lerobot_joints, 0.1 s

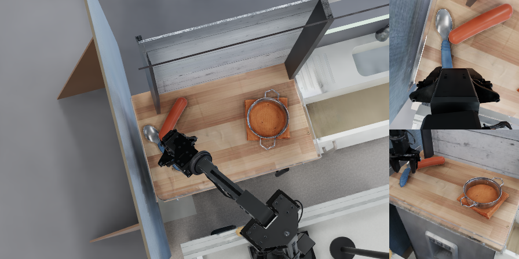R joints 31 16 16 2 57 7, 281 169 51, -1 0 -100, 36 -93 0, 45. Camera 118 181 1300, 16 -5 -99, -27 -96 0
{"j1.pos": 31.2, "j2.pos": 15.7, "j3.pos": 16.1, "j4.pos": 2.1, "j5.pos": 56.8, "j6.pos": 7.4, "grip.pos": 80}

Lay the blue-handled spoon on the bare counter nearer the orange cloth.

{"j1.pos": 33.0, "j2.pos": 16.6, "j3.pos": 15.1, "j4.pos": 1.7, "j5.pos": 56.7, "j6.pos": 8.5, "grip.pos": 82}
